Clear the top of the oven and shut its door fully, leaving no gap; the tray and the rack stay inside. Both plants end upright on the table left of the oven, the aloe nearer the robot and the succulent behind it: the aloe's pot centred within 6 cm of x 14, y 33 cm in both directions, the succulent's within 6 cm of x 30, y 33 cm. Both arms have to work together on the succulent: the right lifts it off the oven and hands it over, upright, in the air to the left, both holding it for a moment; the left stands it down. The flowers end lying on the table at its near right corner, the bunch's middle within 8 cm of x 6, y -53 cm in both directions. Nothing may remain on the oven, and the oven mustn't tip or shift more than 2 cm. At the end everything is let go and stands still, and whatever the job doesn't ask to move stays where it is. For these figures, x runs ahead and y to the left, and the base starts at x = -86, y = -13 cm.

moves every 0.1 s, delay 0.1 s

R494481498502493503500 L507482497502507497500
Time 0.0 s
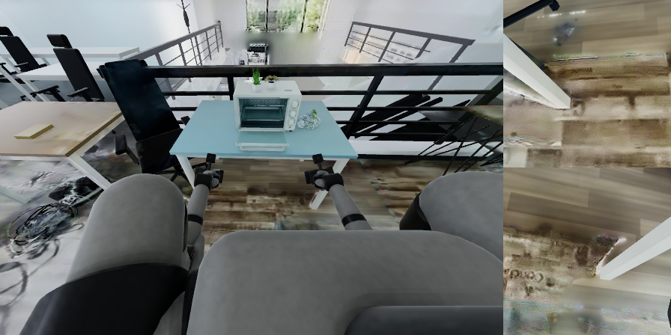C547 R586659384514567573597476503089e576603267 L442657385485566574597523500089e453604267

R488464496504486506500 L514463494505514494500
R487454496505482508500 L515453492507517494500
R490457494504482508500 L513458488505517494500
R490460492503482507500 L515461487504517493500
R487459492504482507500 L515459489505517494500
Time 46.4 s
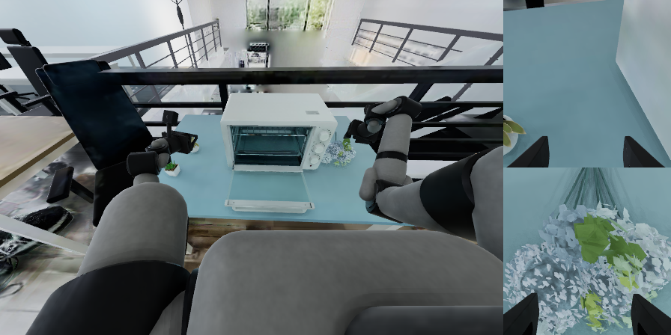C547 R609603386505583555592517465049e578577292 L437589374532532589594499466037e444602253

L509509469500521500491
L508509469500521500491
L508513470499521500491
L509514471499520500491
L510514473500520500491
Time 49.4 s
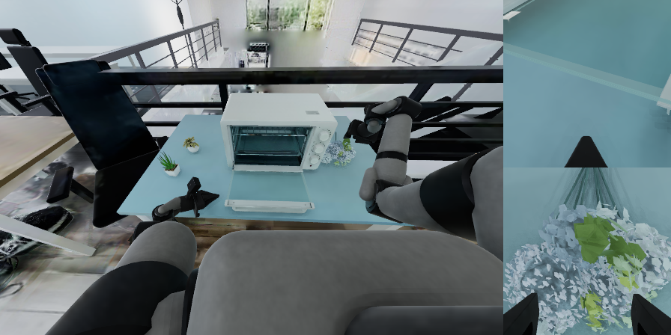C547 R609603386505583555592517465049e578577292 L464629329584532544547500412000e441600218

L502502498
L502502498
L502502498
L502502499
hold
hold
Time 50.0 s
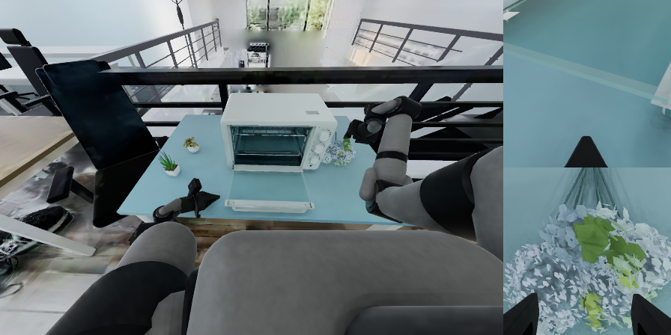C547 R609603386505583555592517465049e578577292 L464630328584532544546500411000e442600218

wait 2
L513506503
L527511507
L531507510
L523499513
L511489511
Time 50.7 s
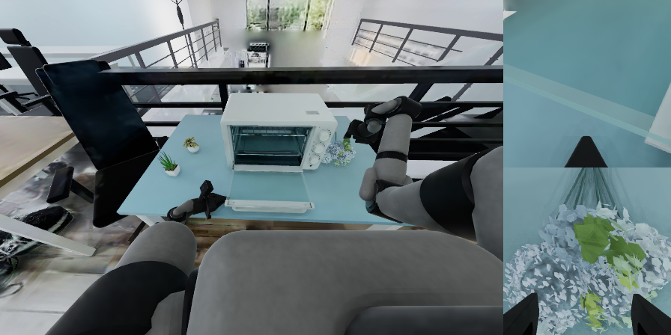C547 R609603386505583555592517465049e578577292 L474634330584532544547499412000e443601219

L504483505
L500471506503498496500
L503461508505497491500
L506455513507496488500
L507453517508495488500
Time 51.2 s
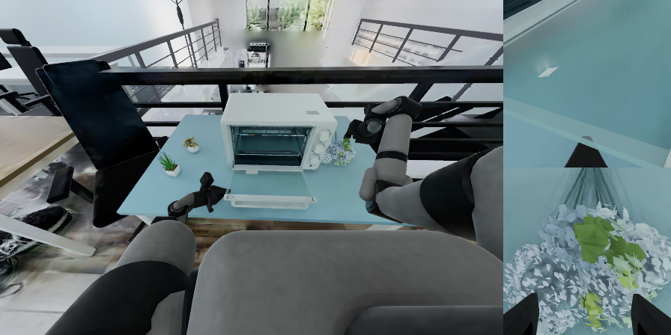C547 R609603386505583555592517465049e578577292 L475624334584526548550498413000e444602220

L507453523508495489500
L508452528508495491500e501505518
L508456532506495494500e495504524
L507460534504495497500
L505467535503496499500
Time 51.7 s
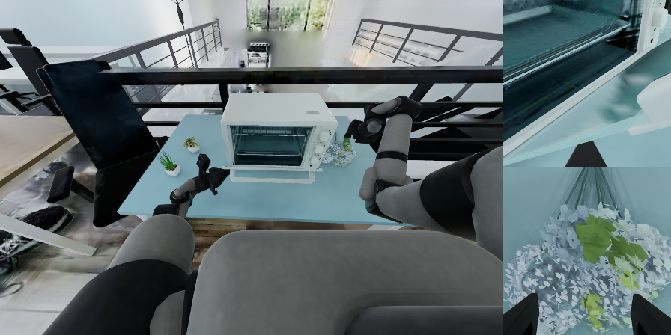C547 R609603386505583555592517465049e578577292 L478605345580510559559498419000e447604226

L504472535503496499500
L503480527503497499500
L502485524502497499500
L502490523501497499500
L502490522501497500500e494498520
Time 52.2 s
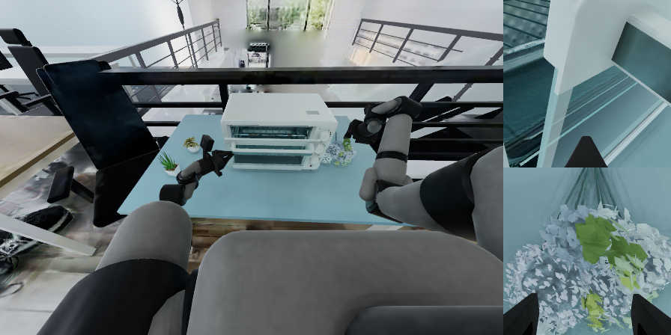C547 R609603386505583555592517465049e578577292 L480596359577507564564499423000e446605238

L501492518501497500500e493497516
L500495510
L500496508
L501497509
L501497510
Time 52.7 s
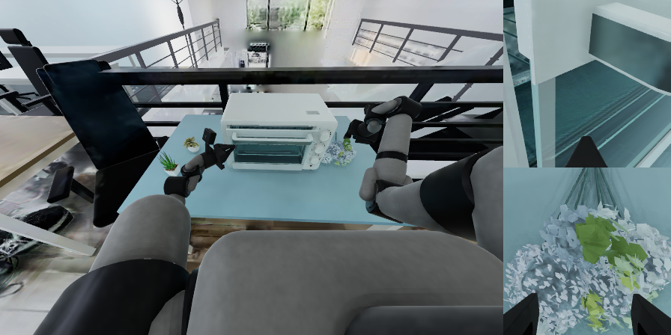C547 R609603386505583555592517465049e578577292 L480594365575506566567500425000e445605244

L501497509500499500500
L500497509
L500497509
L500498508
L500498505
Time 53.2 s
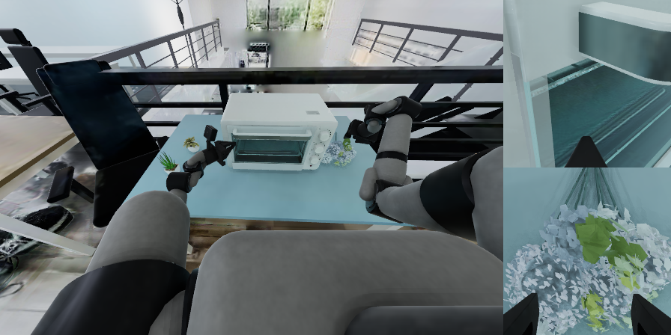C547 R609603386505583555592517465049e578577292 L481593369574506567567500426000e445604247

L500498503
L499498503
L499498503
L499498503
L499498503
L499498503
L500498503
L499498503
L499498503
L499498503
L499499503
L499498503
L489499492
L479499481
L474501472
L487505479
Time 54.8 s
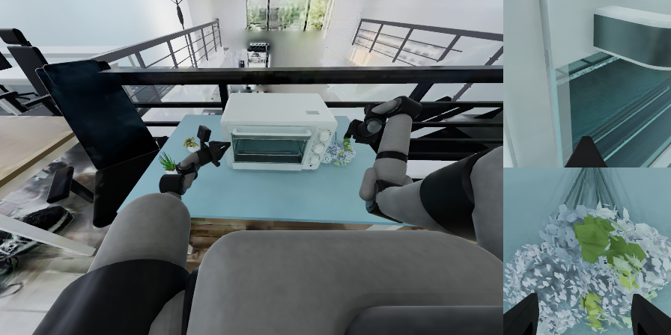C547 R609603386505583555592517465049e578577292 L475592366573505568568500427000e444604244

L483503484499500500518
L475498485500500500518
L466497483500500501513
L481500488e490495490
L480499492499500500526e489495493
